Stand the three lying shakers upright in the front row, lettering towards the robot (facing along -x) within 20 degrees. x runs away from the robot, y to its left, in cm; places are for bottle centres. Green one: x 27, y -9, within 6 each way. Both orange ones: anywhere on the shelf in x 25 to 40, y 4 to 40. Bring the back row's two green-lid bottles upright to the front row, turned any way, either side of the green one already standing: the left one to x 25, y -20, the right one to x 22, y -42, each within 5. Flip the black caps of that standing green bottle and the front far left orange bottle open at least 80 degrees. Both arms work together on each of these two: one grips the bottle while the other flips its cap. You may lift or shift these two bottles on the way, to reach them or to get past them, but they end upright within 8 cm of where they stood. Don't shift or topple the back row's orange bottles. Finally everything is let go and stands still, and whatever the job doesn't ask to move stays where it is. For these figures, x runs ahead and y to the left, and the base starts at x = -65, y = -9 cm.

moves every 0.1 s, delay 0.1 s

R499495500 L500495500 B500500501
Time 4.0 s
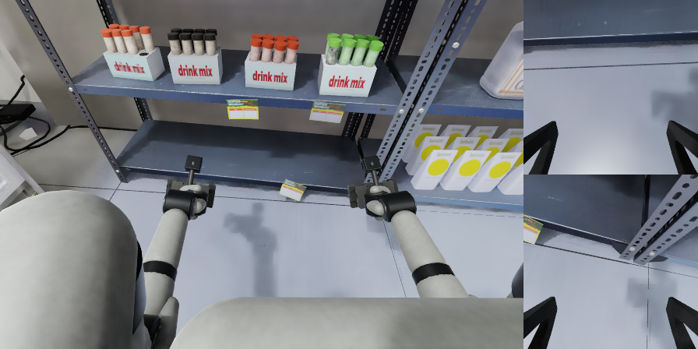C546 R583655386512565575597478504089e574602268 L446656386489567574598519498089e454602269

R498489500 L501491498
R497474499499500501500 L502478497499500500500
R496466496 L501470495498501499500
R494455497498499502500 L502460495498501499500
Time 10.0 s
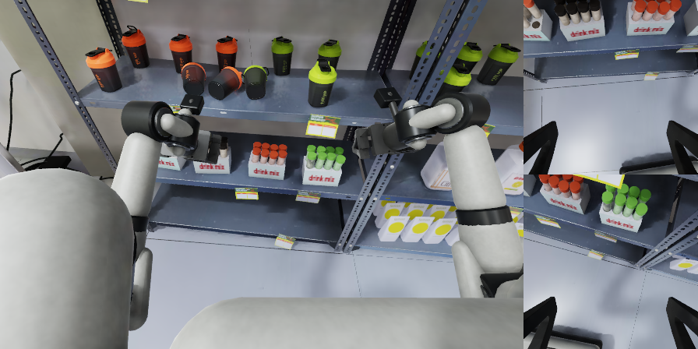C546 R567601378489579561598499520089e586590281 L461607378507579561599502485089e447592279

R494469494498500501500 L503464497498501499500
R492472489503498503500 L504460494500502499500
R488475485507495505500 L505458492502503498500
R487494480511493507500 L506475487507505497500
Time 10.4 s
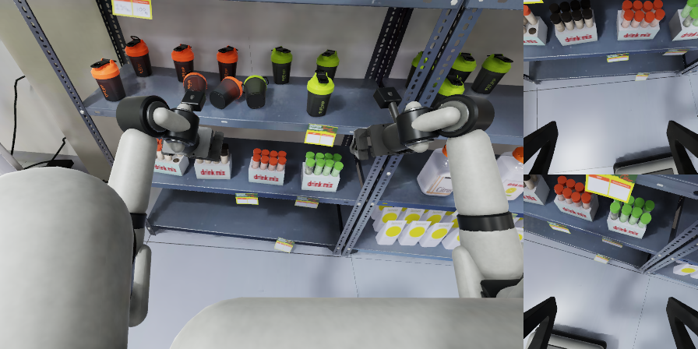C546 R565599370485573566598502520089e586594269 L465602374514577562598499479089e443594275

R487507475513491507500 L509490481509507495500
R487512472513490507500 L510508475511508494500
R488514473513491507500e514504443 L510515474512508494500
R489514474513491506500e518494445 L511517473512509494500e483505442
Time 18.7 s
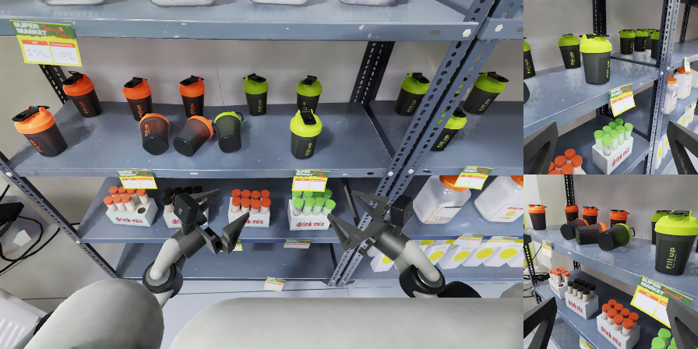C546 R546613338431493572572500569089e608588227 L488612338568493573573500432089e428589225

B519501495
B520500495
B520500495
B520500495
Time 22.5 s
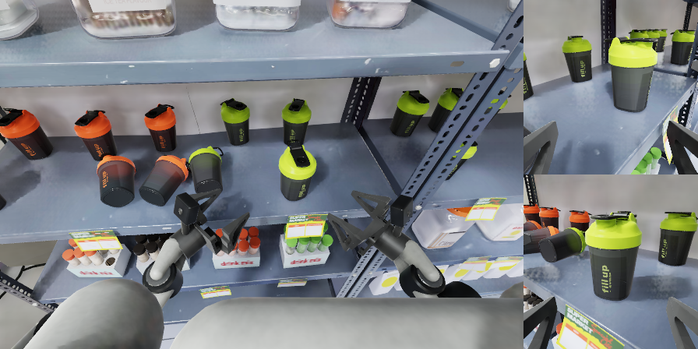C545 R545613338431493572573500569089e607587227 L487612338569493572572500431089e426589227

R496483516497498497483 L520503512499508502500
R494473523497497496483 L528504518499512503500
R496477517499498496492e515484522 L519500515500509501500
R496478516499497496488e515482523 L517498518500508502500
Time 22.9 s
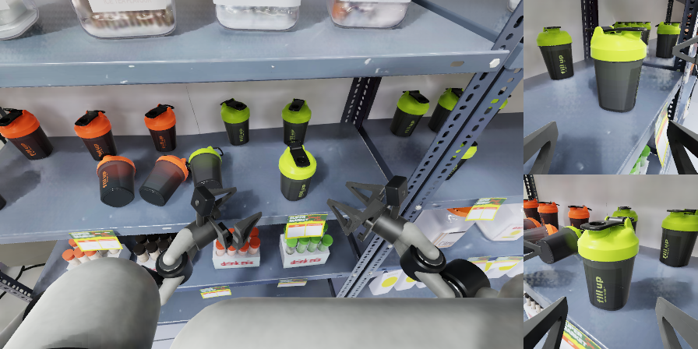C545 R543606345429500571571499571071e611583233 L496614343578496563563500422089e428591234

R495480518497497496487 L523503517498510502500
R495481516498498496493 L520501515499509502500
R495484510499498498500 L514496516501507502500
R497492505 L513500514499507502500
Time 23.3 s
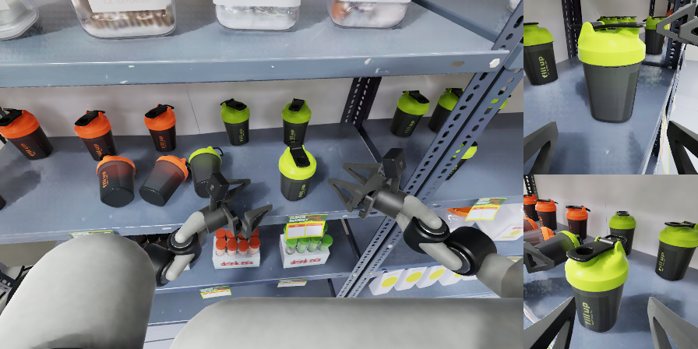C545 R542600351427506569569499573058e615579240 L502616349585500553553501415089e430593243

R497493504498499499500e506488510 L513501513499507501500
R497495502e506488509 L508498508500504501500
R498496501 L506498507500503501500
R499498499 L506500506500503501500
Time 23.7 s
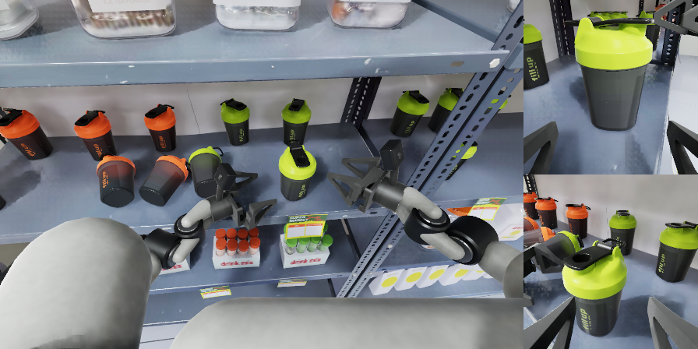C545 R542599352427508568568499573058e616576243 L505617353588502548548500412089e432594249

L507499507500504501500
L507499506499504500500
R499498499e504492505 L506499505499503500500
R499498500e504490506 L506499505500503500500
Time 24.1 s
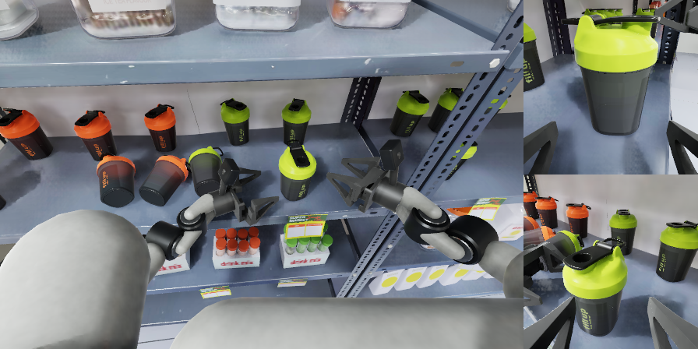C545 R542599352427508568568500573058e617575244 L507617356589503545545500411089e433594252

R500498500 L506499505500503501500
R501497501 L504499503
L503498501
L503500499
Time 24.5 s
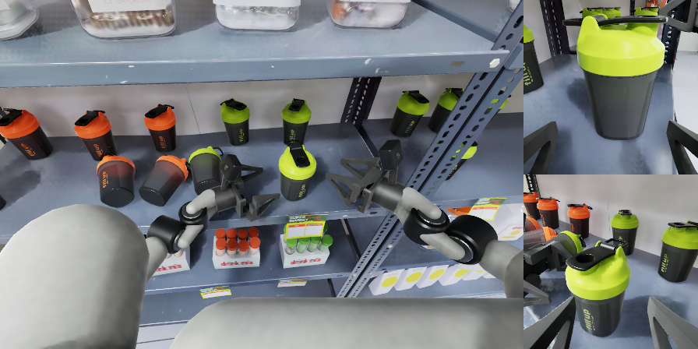C545 R541599352427508567568500574058e617574245 L508617357590504543543501410089e433594254

L503500498
L503500498
L503500498
L502500499
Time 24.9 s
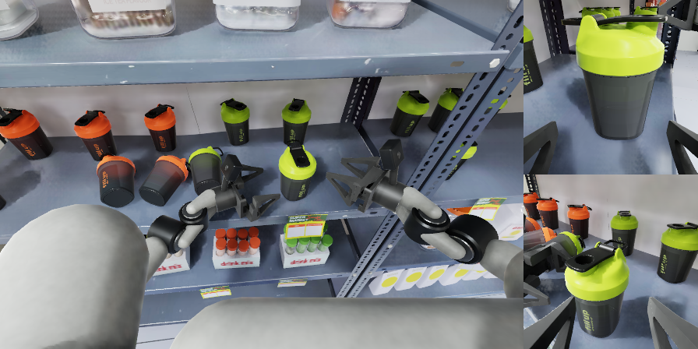C545 R541598352427508568568499574058e618573245 L508617357590504543543501410089e433594254

hold
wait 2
L503499500
L505500501
L510499503
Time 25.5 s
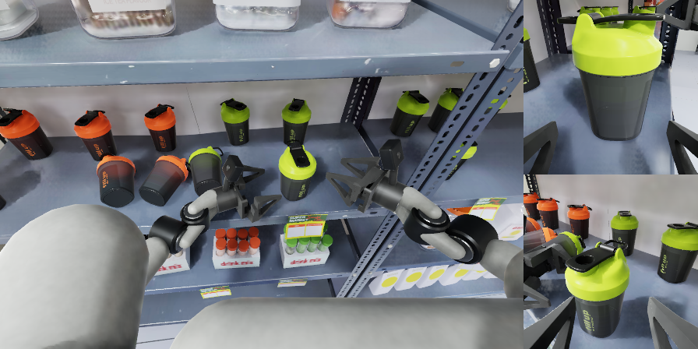C545 R541599352427508568568500574058e618573245 L509618357591504542542500409089e435595255

L514498506
L519496509
L521496511
L521496512
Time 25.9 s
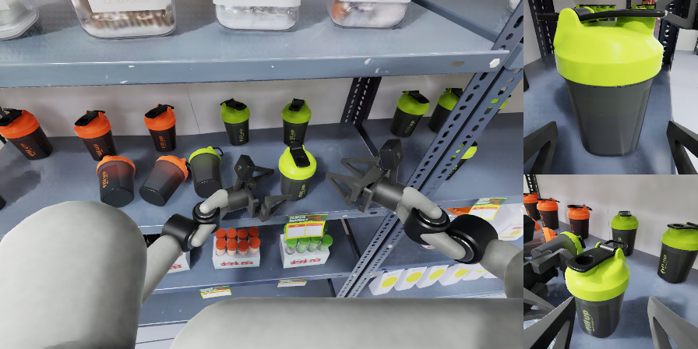C545 R541598352427508568568500574058e618573245 L517619359591505541541500409089e438597258

L521497513
L516497512
L513496510
L507496507
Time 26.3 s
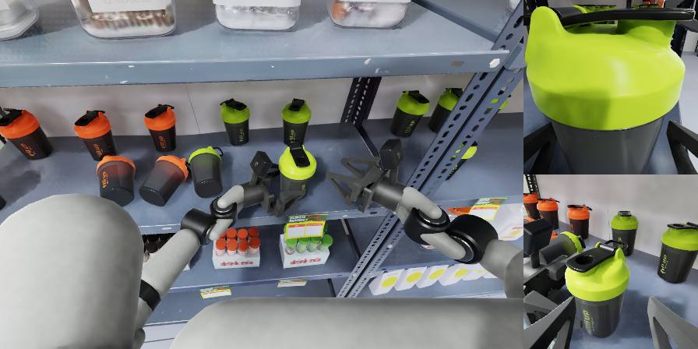C545 R541598352427508568568500574058e618573245 L524619362591505541541500409089e443599261

L504497505
L500498503500500500473
L499498502500500500474
L499497502500499500487
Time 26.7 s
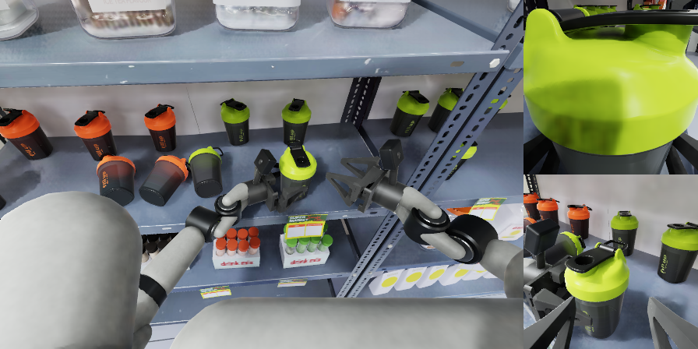C545 R541598352427508568568500574058e618573245 L525619363591505541541500409076e445599263

L499497502500499500488
L499497501500500500488
L499498501500500500488
L500496501
L501494501500499500490
L501493502500495500490
